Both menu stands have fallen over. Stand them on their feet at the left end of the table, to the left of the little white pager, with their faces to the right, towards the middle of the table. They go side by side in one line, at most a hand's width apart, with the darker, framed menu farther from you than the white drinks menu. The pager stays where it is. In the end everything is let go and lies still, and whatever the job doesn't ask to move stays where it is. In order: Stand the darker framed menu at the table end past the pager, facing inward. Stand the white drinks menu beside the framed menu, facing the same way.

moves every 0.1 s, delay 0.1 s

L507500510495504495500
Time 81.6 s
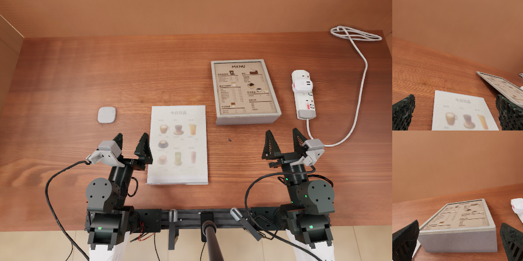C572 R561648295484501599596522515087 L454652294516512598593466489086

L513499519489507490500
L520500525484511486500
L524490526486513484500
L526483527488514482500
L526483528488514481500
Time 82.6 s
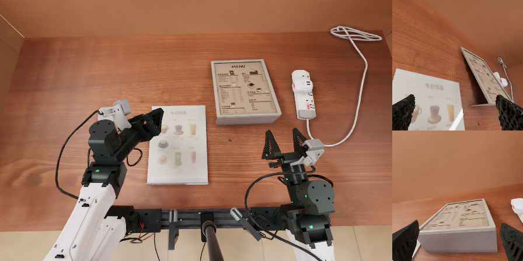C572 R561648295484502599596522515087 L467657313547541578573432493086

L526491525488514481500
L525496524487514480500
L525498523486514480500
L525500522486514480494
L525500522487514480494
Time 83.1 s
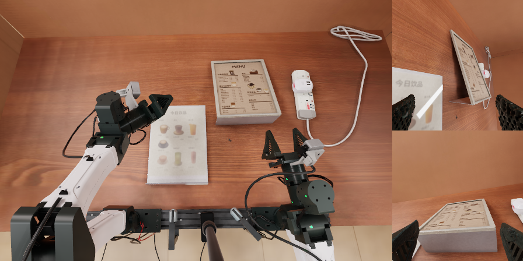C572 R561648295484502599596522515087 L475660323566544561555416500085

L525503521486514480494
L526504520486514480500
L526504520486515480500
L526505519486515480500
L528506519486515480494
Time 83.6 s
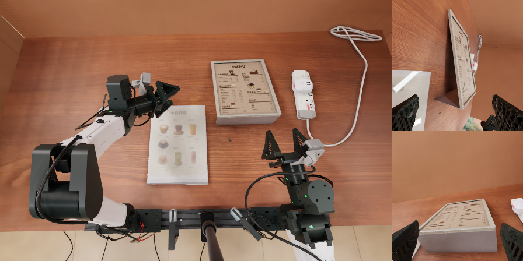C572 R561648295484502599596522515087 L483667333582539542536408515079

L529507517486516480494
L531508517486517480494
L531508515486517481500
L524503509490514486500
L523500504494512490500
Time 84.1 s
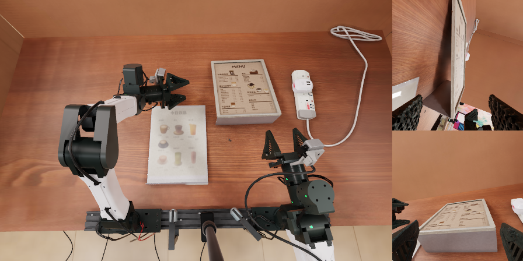C572 R561648295484502599596522515087 L492675342594527522519407530071

L521498503498511493500
L522501503499511494500
L519504501499510495500
L516503501500508496500
L513501501501507496500
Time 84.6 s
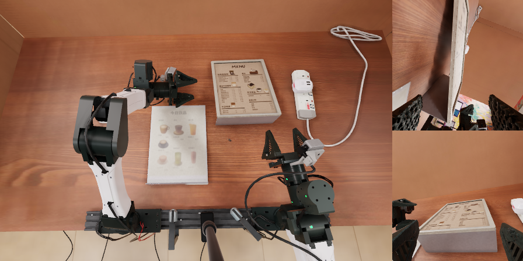C572 R561648295484502599596522515087 L499677343597522511517408534071

L512500502501507496500
L512501501501507496500
L512502501501507497500
L512502500502507497500
L509499500503506497500
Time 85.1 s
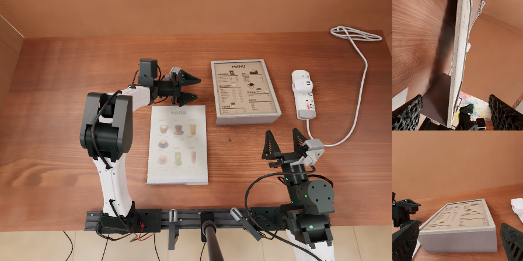C572 R561648295484502599596522515087 L502679344598521507517408536071

L507498500504505497500
L505497499503504497500
L505498499503504497500
L505498499502504497500
L505498499503504497500
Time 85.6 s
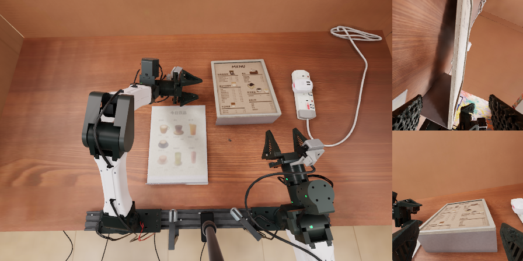C572 R561648295484502599596522515087 L503679345598521505518408535071

L504498499502503498500
L503498499502502498500
L501498500
hold
hold
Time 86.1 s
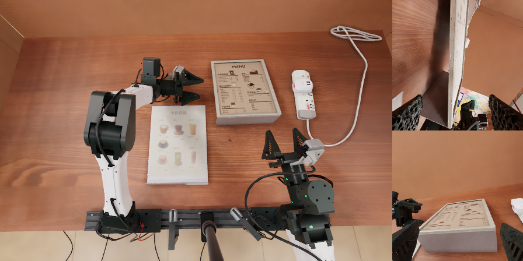C572 R561648295484502599596522515087 L504678344598518503516407532071

hold
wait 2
L515502501
L530503502
L528506498495499501500
L531511498490498503500
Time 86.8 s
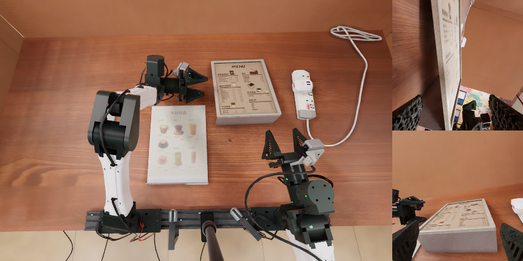C572 R561648295484502599596522515087 L510676345599515501515404525071

L531512502491496503500
L523511505494495503500
L528508505494495503500
L532506508496495503500
L526504509497495502500
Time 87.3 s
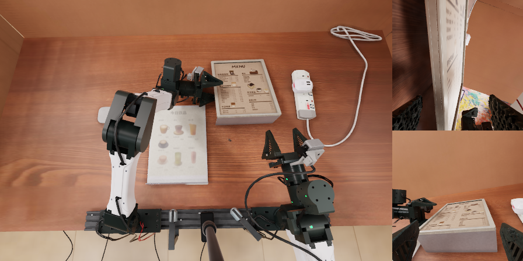C572 R561648295484502599596522515087 L523679343599516499516406529071

L516501506497495502479
L506497506497495502479
L502493507498495502468
L503489506499495502479
L505486505500496502469
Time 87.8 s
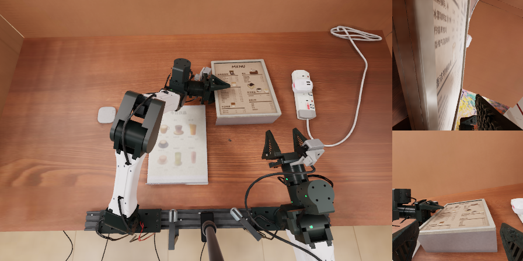C572 R561648295484502599596522515087 L529680343598517499517407532036

L506481504501496501479
L505479504502497500479
L503480503501497500486
L503485501498497501489
L502489501498497501490
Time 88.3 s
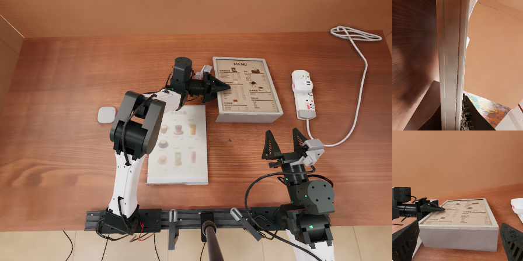C572 R561648295484502599596522515087 L530678344598517501516406530011

L502489501498497501490
L498476499498497501490
L493465498498497501490
L488456497
L484456497499498500492
L483451496502500498492
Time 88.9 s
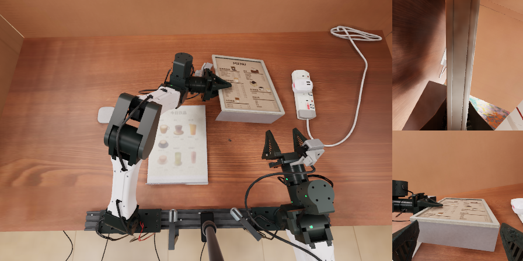C572 R561648295484502599596522515087 L530672343598521502519408535009

L481445497504500497492
L484451499507501496492
L488457500509502495492
L492461500511503494492
L494461499511503494492
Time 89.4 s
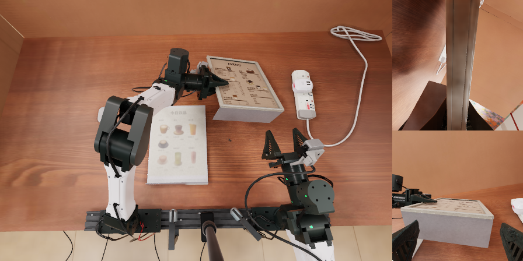C572 R561648295484502599596522515087 L527667342597524503521412542009

L494462499511504494492
L494462499511504494492
L495463499511504494492
L497466497510504495492
L500475495508505496492
L502489495504504498492
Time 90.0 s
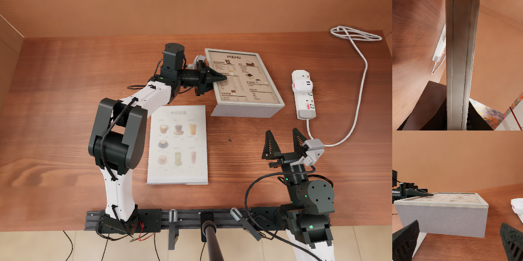C572 R561648295484502599596522515087 L524659343598520505517408536009

L502501498
L502506501
L501506503
L501506503
L486502503503496504492
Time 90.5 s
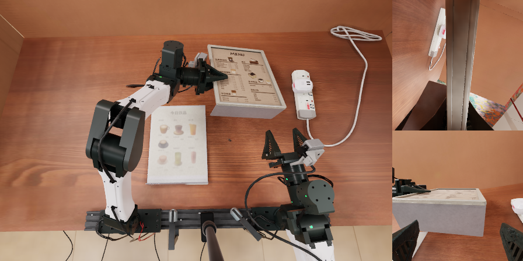C572 R561648295484502599596522515087 L525656341598518502517407532009

L472499503506493507492
L460493503510490508492
L453483505516488509492
L452478505519489509492
L455481502518490509492
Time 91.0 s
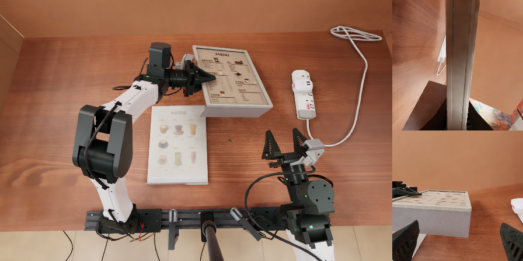C572 R561648295484502599596522515087 L513656342596527512522407531009

L456487499516491510492
L456492498514491511492
L456494498513491511492
L456493500514491511492
L455491499514491511492
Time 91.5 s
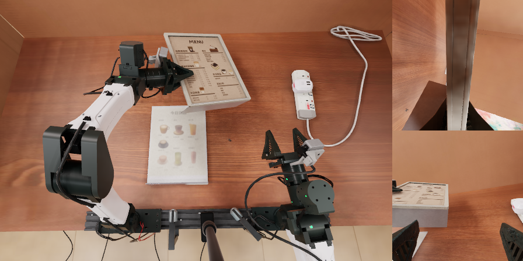C572 R561648295484502599596522515087 L495650342589535529531406517009

L456491498514491511492
L456492498513491511492
L455493499512491511492
L456495499512491510492
L455496499512491511492
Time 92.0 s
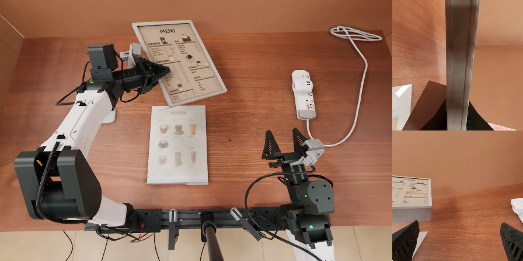C572 R561648295484502599596522515087 L477645343580539546541409506009

L455497499511491511492
L455496501511491511492
L454498501511491511492
L454499501511491511492
L454500501511491511492
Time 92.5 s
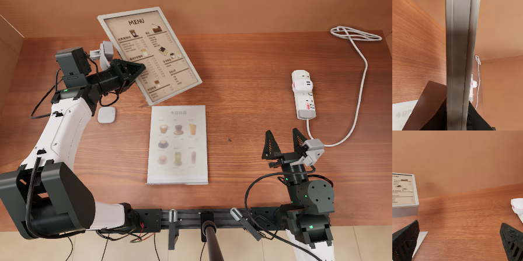C572 R561648295484502599596522515087 L458642344568540561552415498009

L454500503511491511492
L454499504511490511492
L454499504511490511492
L468501502507493508492
L468502502507493507492
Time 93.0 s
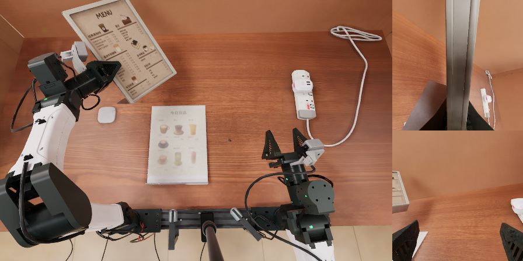C572 R561648295484502599596522515087 L440641346555538574563422493009

L465503504508493508492
L458504506509491509492
L465507504505492506492
L465514505503492506492
L462519508503492506492
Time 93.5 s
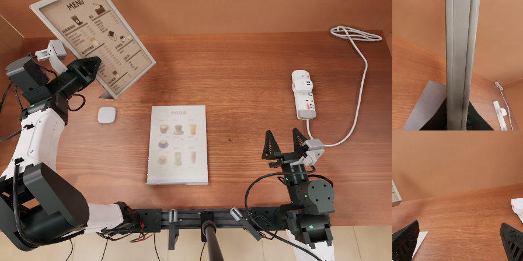C572 R561648295484502599596522515087 L426637347545532584571431488009

L455520511505490507492
L462522508502491504492
L461523508502491504492
L459523511503491505492
L453523513505490506492
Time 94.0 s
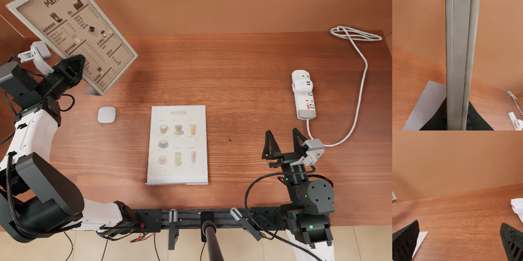C572 R561648295484502599596522515087 L413638350535525590578439487009

L461522510502491503492
L460519511502490504492
L458513513505490505492
L450511517508488508492
L456508514505489505492
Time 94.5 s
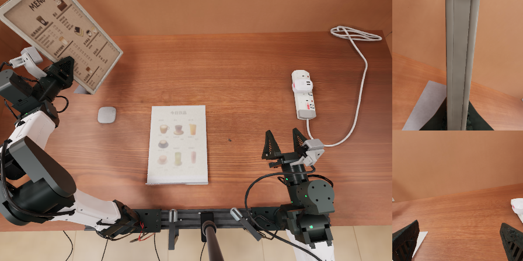C572 R561648295484502599596522515087 L400644353527520594583446487009

L453508514505488505492
L451506515507487507492
L444506518509486508492
L452506513506487505492
L450509513505486505492
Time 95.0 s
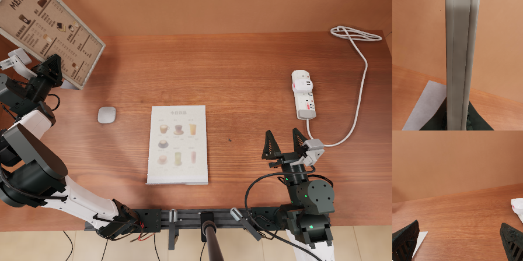C572 R561648295484502599596522515087 L387646357519511598588454488009

L448510514507486505492
L442510517509485507492
L442516514508484505492
L446520510506484503492
L452521508505485501492
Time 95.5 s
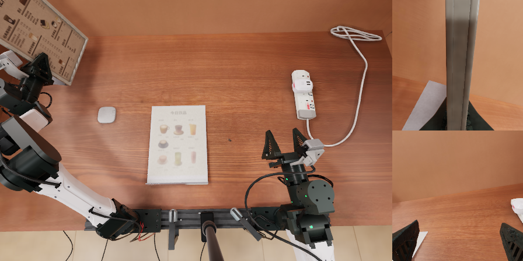C572 R561648295484502599596522515087 L373650362512502599593464490009

L462520506503487500492
L470517505502488499492
L475513504502489499492
L476510504503489499492
L476509503502490499492
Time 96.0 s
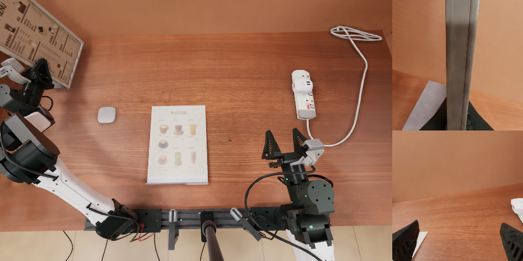C572 R561648295484502599596522515087 L367658363509501600594466492009

L476509503502490499492
L476510502502490499492
L476511502502489499492
L477509501502490498492
L477506502502490498492
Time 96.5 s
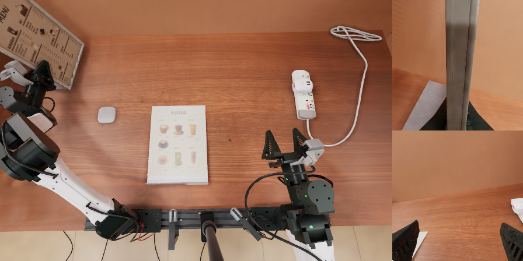C572 R561648295484502599596522515087 L367662363508500600594466492009

L478503502502490498492
L478501502502490498492
L478501501502490498492
L478500501502490498492
L481501501501491498492
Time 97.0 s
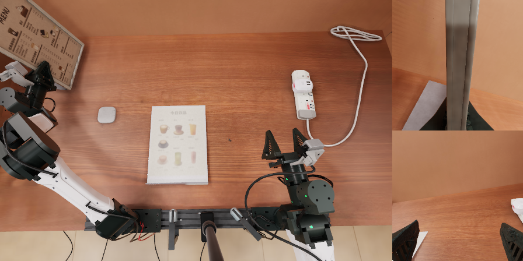C572 R561648295484502599596522515087 L366662363508500600594466493009

L484502500500491498492
L488501500500493499492
L493500500500496500492
L497500501
hold
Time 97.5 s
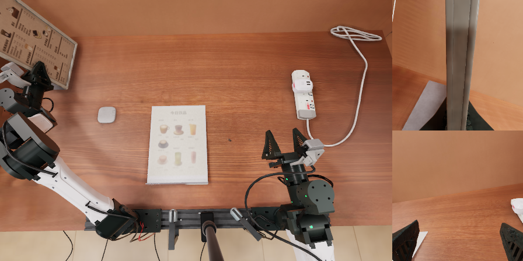C572 R561648295484502599596522515087 L361663363500499600594465500009

hold
L502500500
L502500500
L502503500
L502506500
L502506500
L502508500
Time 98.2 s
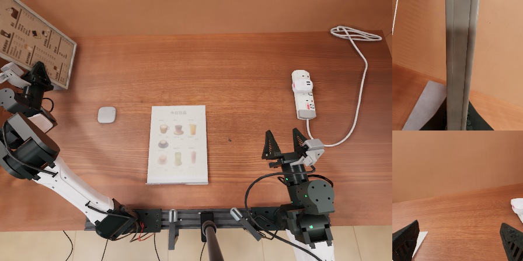C572 R561648295484502599596522515087 L361664363499500600593465500009

L502508500
L502505500
L502506500
L502506501
L502504501
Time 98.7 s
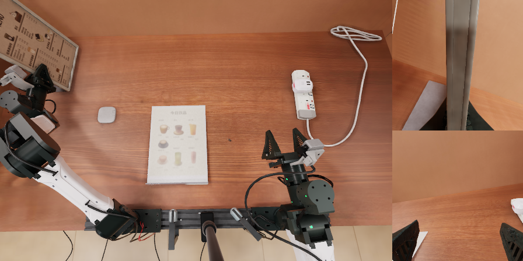C572 R561648295484502599596522515087 L361667363499500600593464501009

L502505500
L502506500
L502506500
L502508500
L502510500
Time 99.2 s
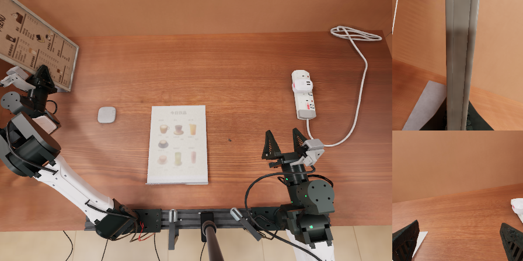C572 R561648295484502599596522515087 L361668364499499600594465500009

L502510500
L503513500
L503516499
L503517499
L503516499
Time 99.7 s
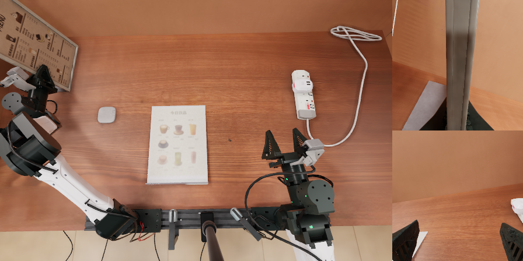C572 R561648295484502599596522515087 L360668364499497600594467500009

L504516499498500498492
L504516499498500498492
L504516499497501497492
L504516499497501497492
L504515499497500497492
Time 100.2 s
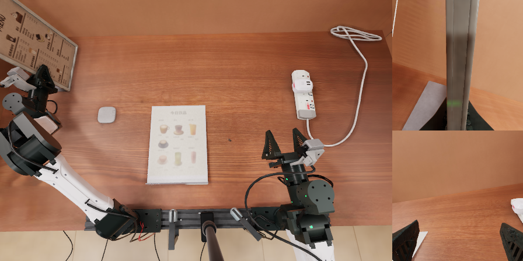C572 R561648295484502599596522515087 L360668364499496600595468499009

L503515499497500497492
L502515498497500497492
L502515498497500497492
L502514498497500497492
L502514498497500497492
L502514498497500498492
L502513498498500498492
L502513498498500498492
L502513498498500498492
L502513498497500498492
L500500500500500500492
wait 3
L500501500500500500540
L500501500500500500540
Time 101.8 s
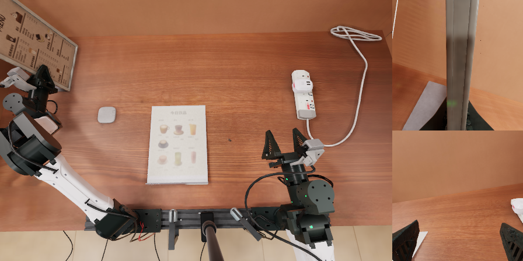C572 R561648295484502599596522515087 L360669364499496600595468499013

L500499500500500500539
L499492500501500501518
L499490501
L500490501
L500490501
